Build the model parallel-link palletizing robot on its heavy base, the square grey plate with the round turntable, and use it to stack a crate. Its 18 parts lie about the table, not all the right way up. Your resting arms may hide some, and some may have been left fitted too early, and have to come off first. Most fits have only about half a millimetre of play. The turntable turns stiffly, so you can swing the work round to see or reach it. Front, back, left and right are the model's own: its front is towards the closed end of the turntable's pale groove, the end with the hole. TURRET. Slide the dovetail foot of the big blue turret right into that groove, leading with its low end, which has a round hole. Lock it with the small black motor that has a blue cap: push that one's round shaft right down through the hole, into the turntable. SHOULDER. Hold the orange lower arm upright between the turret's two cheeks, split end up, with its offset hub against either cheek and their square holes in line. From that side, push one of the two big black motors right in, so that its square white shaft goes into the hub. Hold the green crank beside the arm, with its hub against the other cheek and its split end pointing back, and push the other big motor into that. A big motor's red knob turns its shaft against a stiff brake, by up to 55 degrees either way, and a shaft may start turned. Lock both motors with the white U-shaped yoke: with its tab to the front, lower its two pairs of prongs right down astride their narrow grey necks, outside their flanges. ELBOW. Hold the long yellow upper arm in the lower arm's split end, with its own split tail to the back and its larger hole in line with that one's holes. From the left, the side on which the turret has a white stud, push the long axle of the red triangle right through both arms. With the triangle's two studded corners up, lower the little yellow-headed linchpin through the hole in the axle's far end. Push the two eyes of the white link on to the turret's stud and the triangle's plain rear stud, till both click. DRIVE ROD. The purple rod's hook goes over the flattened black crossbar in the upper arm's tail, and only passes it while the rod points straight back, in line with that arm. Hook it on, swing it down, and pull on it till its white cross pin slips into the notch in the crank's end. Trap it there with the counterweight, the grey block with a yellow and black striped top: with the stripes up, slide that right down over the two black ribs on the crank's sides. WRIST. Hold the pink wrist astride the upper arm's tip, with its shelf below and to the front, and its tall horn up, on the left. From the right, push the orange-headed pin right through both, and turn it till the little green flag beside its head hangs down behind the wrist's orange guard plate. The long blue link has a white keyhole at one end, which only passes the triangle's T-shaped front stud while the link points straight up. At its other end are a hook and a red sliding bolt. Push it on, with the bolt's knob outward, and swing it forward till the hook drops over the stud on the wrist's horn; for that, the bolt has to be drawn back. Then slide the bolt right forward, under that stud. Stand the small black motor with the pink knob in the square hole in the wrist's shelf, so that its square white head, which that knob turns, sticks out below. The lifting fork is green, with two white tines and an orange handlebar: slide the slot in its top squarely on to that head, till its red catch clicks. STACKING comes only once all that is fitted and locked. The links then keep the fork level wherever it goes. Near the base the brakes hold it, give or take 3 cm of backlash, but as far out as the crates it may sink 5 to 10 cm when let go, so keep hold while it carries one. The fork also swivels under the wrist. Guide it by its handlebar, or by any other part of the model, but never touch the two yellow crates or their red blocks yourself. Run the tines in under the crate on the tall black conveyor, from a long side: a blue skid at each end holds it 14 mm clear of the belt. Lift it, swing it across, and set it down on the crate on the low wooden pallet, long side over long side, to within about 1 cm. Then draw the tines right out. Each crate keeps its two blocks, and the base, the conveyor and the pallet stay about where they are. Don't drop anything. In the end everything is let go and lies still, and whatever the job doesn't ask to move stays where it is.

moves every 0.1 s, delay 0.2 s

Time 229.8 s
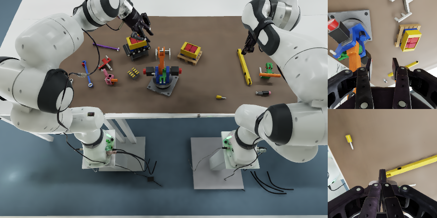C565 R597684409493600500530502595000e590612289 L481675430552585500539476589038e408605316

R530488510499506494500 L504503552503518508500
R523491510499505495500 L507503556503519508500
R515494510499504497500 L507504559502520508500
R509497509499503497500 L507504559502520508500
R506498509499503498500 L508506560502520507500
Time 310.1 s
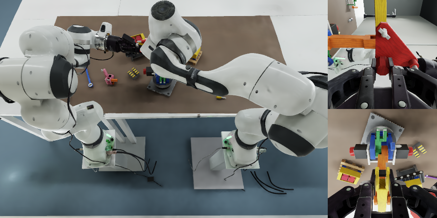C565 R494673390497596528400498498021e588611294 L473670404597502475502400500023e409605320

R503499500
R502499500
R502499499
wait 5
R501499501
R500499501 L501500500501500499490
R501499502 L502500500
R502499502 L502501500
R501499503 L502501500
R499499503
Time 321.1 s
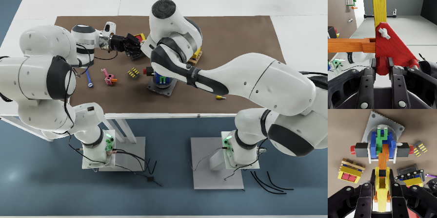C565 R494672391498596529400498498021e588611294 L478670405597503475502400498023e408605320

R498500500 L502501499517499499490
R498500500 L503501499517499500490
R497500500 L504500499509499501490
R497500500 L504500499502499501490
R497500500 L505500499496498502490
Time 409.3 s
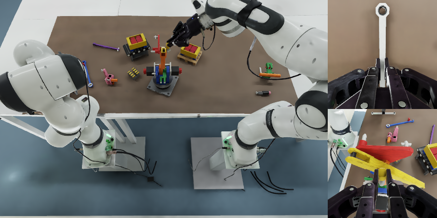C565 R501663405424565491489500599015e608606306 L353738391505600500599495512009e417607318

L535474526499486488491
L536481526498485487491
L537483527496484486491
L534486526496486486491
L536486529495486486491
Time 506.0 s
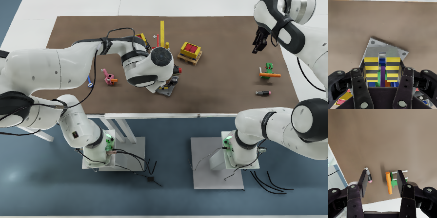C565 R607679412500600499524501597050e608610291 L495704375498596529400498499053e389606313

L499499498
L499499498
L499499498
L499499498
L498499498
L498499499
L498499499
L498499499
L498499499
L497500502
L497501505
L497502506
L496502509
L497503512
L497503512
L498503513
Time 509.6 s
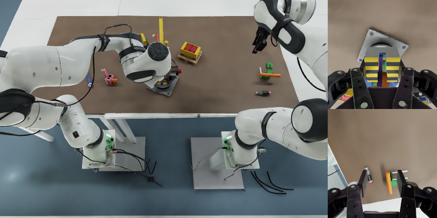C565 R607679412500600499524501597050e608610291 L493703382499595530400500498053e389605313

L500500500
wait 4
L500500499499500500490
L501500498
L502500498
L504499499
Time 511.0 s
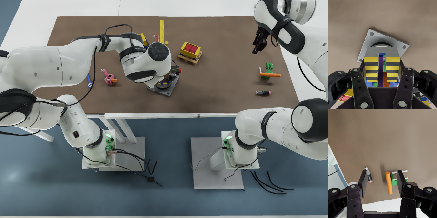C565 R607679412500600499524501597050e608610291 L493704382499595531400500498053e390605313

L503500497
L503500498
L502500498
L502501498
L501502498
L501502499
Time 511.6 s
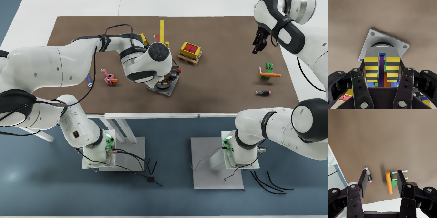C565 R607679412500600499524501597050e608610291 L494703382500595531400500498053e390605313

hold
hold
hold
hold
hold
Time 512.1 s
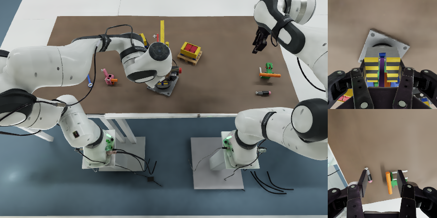C565 R607679412500600499524501597050e608610291 L494704381499595530400500498053e390605313

hold
hold
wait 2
L499499502499500501490
L498499505499501501490
L499499506
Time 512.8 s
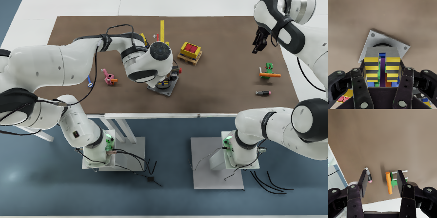C565 R607679412500600499524501597050e608610291 L494704382499596529400499498053e391605314

L500501508
L500502509
L500503507
L500503508
L501503509
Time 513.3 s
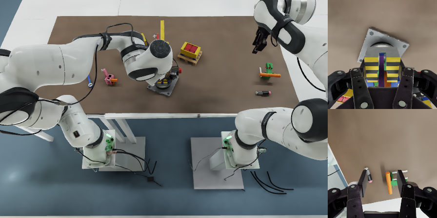C565 R607679412500600499524501597050e608610291 L494704383498596529400498499053e391605314

L501503509
L501504508
L502504507
L502505506
L502504506
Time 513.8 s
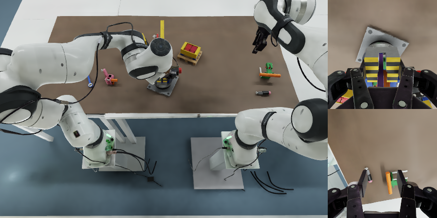C565 R607679412500600499524501597050e608610291 L493705385497596528400497499053e392605315

L502503505
L502502505
L502501505
L502501504
L502501504
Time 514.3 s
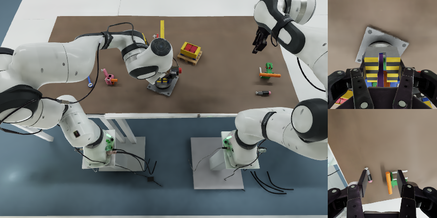C565 R607679412500600499524501597050e608610291 L493705386497596528400497499053e393605315

L501502502
hold
hold
hold
hold
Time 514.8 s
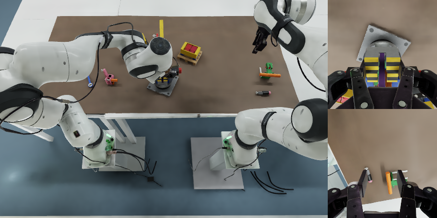C565 R607679412500600499524501597050e608610291 L494706387498596528400499499053e393605316

hold
hold
hold
hold
hold
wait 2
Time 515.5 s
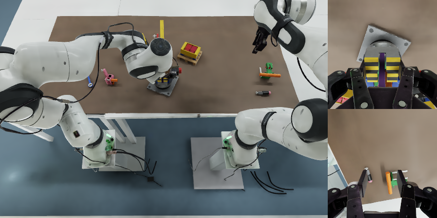C565 R607679412500600499524501597050e608610291 L494706387498596528400498500053e393605316

L499500500
L499501500
L499502500
L499503500
L500504499501499499490
L500505500
L500506500
L499507500
L500508500
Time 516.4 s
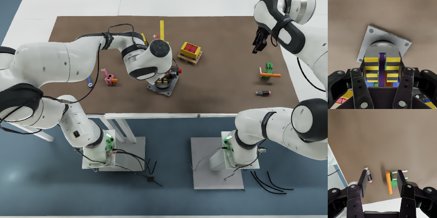C565 R607679412500600499524501597050e608610291 L494707387499596529400499500053e393605316

L500509500
L500510500
L500511501
L500513501
L500515500
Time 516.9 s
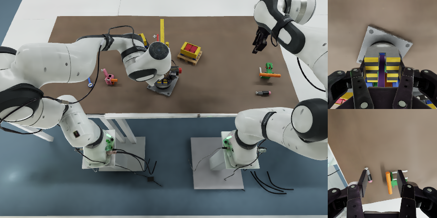C565 R607679412500600499524501597050e608610291 L494709387500596530400500501053e393605316

L500517500
L500518501
L500517501
L500517501
L500516501
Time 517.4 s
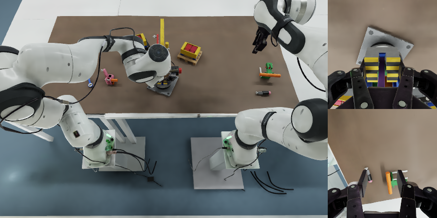C565 R607679412500600499524501597050e608610291 L494712387500595530400500501053e394605316

L500516501
L500513501
L500511501
L500509501
L500508501
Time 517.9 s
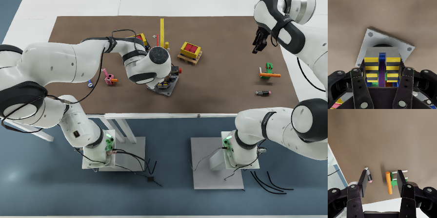C565 R607679412500600499524501597050e608610291 L494715387500595530400500501053e396605317

L500507501
L500506501
L500506501
L500500500500500500490
hold
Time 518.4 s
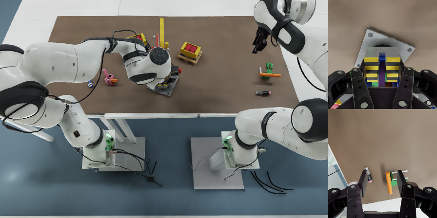C565 R607679412500600499524501597050e608610291 L494715387500595530400500500053e396605318

hold
hold
L500500500500500500528
L500500500500500500528
L500500500500500500528
L500500500500500500523
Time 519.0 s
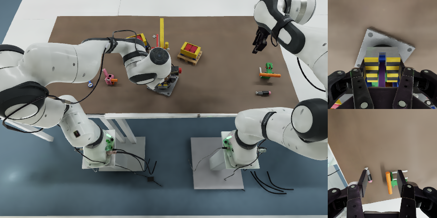C565 R607679412500600499524501597050e608610291 L494715387500595530400500500056e396605317

L500499500500500500510
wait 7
L500492493
L500485487
L499478480
L497471474
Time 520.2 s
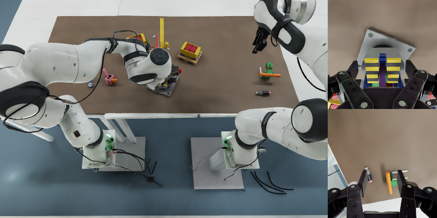C565 R607679412500600499524501597050e608610291 L494716387500595530400500500081e396605317

L492464467498497499500
L487459462497496498500
L471453459495490496500
L456449458493485494500
L444446459491482493500
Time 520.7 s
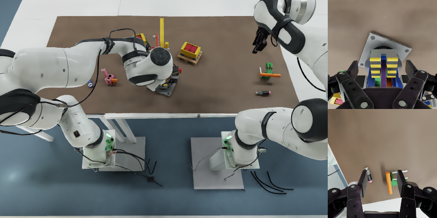C565 R607679412500600499524501597050e608610291 L494707380499595530400500498081e390606312

L437446459491481492500
L434450459490480491471
L433453460490479490471
L438463467491481491471
L443472474492484491486
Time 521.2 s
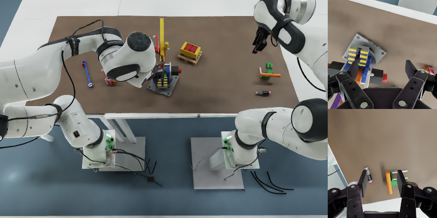C565 R607679412500600499524501597050e608610291 L476687369498598522403504474073e371613300

L448479480492486492500
L462489484493490494500
L463494490493490494500
L461497495493489494500
L455497498492487493500
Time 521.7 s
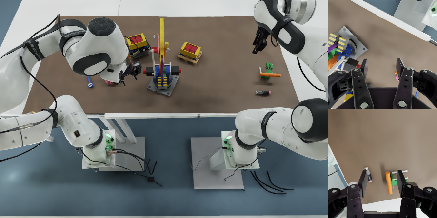C565 R607679412500600499524501597050e608610291 L458675364501599516411508455052e355624290

L463498497493490493500
L461500499494490492500
L460502501495490492500
L455504505495489493500
L462504503496492494500
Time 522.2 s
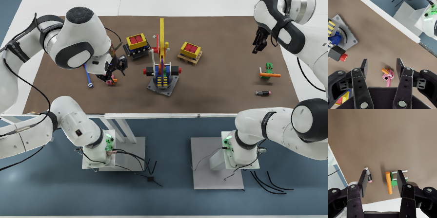C565 R607679412500600499524501597050e608610291 L444673367504599510419509442052e352630284

L460504505496491494500
L459505507496491494500
L454505510496490493500
L462505506497492494500
L463508507497492494500
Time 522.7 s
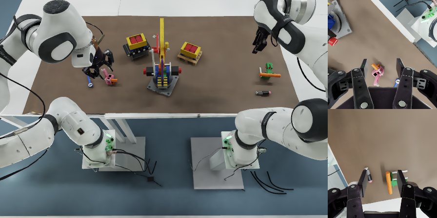C565 R607679412500600499524501597050e608610291 L431673372509599505430510429052e351635278

L463511510497492494500
L459514514497491493500
L468512509497494494500
L474518513497494493500
L479524517498494492500
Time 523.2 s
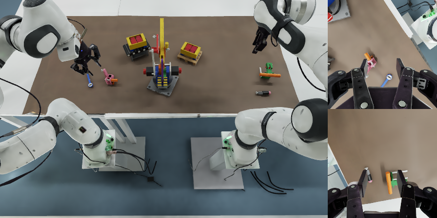C565 R607679412500600499524501597050e608610291 L417675379515599503443510418052e352637275

L479530523498492492500
L484527519498494493500
L488530520496493493500
L491533524496492494500
L491539529495491493500
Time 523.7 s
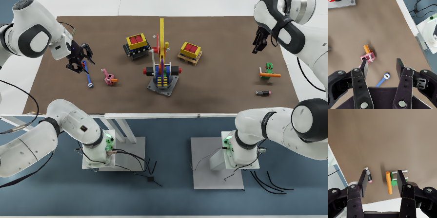C565 R607679412500600499524501597050e608610291 L408682386523597502455513412052e352638273

L493534524495493495500
L493536524494492495500
L493536526494491495500
L491540529493489494500
L493534523494492495500
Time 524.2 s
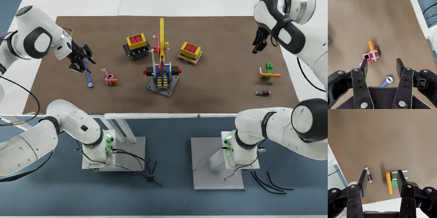C565 R607679412500600499524501597050e608610291 L405692395532595502467513407052e353634277

L493535523493492494500
L495535525493492493500
L497538529493491491500
L501531523494493492500
L503529522493494492500
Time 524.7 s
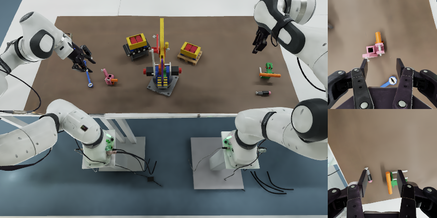C565 R607679412500600499524501597050e608610291 L400704404538592502481509402052e355627285

L504525521494496493500
L504523521494496493500
L503521520495497494500
L504517517496499495500
L505515513497500496500
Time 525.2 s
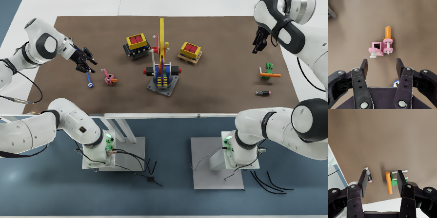C565 R607679412500600499524501597050e608610291 L399714411545589501492505400052e354623295

L507513510498501497500
L508512507499502497500
L508512506499502497500
L509512505499503497500
L509513505499503497500
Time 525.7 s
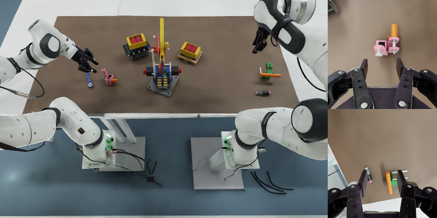C565 R607679412500600499524501597050e608610291 L399719415546589500496502400052e354620301

L510512504499503497500
L509510504499502497500
L508507503500502497500
L507506502500503497500
L507505501500503497500
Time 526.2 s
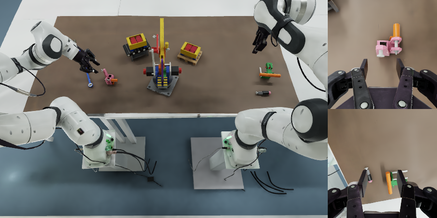C565 R607679412500600499524501597050e608610291 L399721416547588500496502400052e354619304

L507505501500503497500
L506505501
L504504501
L502502501
hold
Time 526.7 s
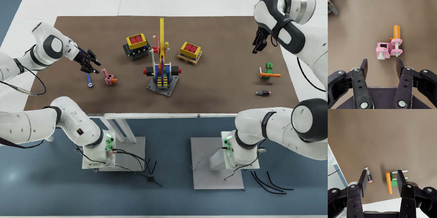C565 R607679412500600499524501597050e608610291 L401722416549587499494502400052e354619306

hold
L499498501
L499498501
L499498500
hold
hold
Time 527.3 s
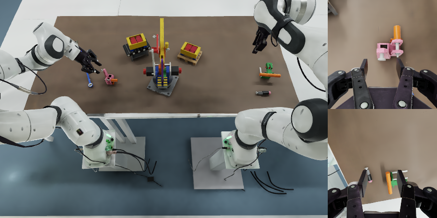C565 R607679412500600499524501597050e608610291 L401723416549587499494502400052e355618307

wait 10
L505507499
L509514498499499500500
L511517498
L513521500
L513522502
L511522503
L509520503
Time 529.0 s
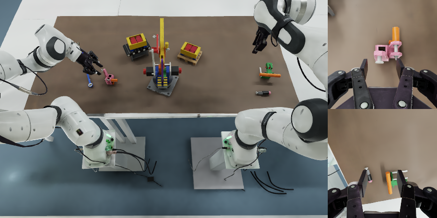C565 R607679412500600499524501597050e608610291 L403725415550587498494501400052e354618308

L508518503
L507517503
L506514503
L506514503
L506515503
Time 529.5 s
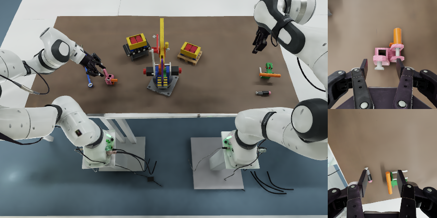C565 R607679412500600499524501597050e608610291 L406729415550587498495500400052e354618311

L505514502
L504512502
L503510502
L502508503
L502508503
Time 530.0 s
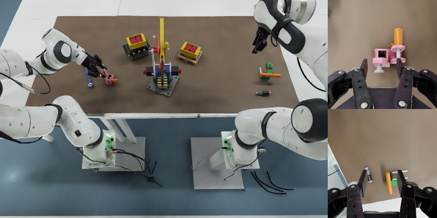C565 R607679412500600499524501597050e608610291 L407731415550587498495500400052e355617313

L502508503
L502508502
L502506501
L501503500
hold
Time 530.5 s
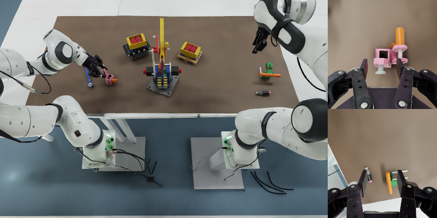C565 R607679412500600499524501597050e608610291 L407733416549587498495501400052e355617314

hold
L500500500500500500460
L500500500500500500460
L500500500500500500460
L500500500500500500464
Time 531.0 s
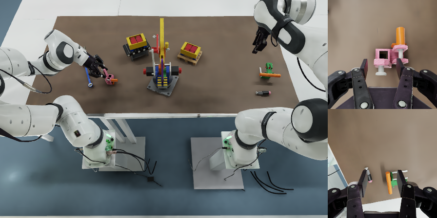C565 R607679412500600499524501597050e608610291 L408733416549587498495501400044e356617315

L500500500500500500473
L500500499500500500473
L500500499500500500473
L500500499
L500500499
L500500499
L500500499
L500500499
L500500499
L500500499
L500500499
R490499506500500505500 L500485500
R479498513500499511500 L500470500
R469498519500498516491 L509459503
R464497525500497519491 L516450508
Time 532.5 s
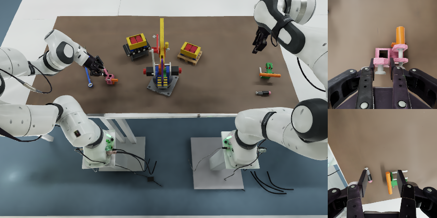C565 R607679412499600500524501597050e608610292 L408733416549587498494501400027e356616315

R462497530499496520491 L524446511500497498490
R461498534498496520500 L532449513500497497490
R462499536498496520500 L537452514500497496490
R462500537498497520500 L540456514499497496490
R472501531498498515500 L532464510499497496490
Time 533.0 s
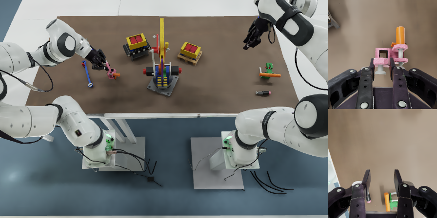C565 R595677416477597501520503598041e610609295 L414722419546589498493502400027e359615313

R472501530498498514500 L532466511499497497490
R469500530499497515500 L533466512498497497490
R464498532499497518500 L538465515498497498490
R473499528499498514500 L529470513498497499490
R473500529499498514500 L530472515498497500490
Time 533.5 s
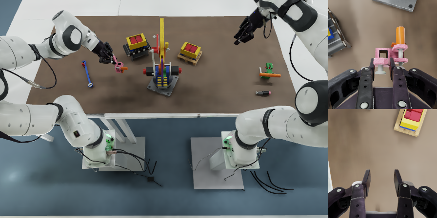C565 R584677424459591500516507599041e611607303 L427713423548588499494503400027e360614316

R470500531499498515500 L531472517498497500490
R465500533500498518500 L535470519498497501490
R473501529499498514500 L528475516498497501490
R473503531499498514500 L528474519498497502490
R470501532500498515500 L529473521498497501490
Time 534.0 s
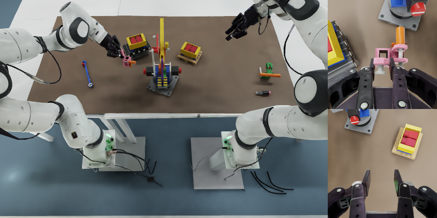C565 R574675430442582500511508599041e612606310 L440705428549587500494503400027e363612322

R466500534500498517500 L533469524498496501490
R474502529500499513500 L526473519497497501490
R473503530500499513500 L526473522497497501490
R470502531500499514500 L525471526497497501490
R466500534500498517500 L527468532498496501490
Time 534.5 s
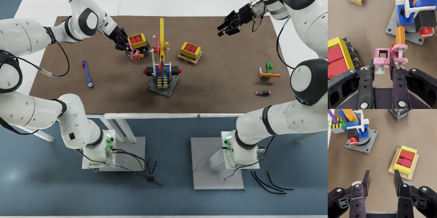C565 R564674436429570499507509599041e611605318 L451699434549587500495503400027e371610328

R474503529500498513500 L520473527498497501490
R473504530500498513500 L518474530498497502490
R471503531500498515500 L517473533497497501490
R466501532500498517500 L518470539497497501490
R474503527499498513500 L513474532498498501490
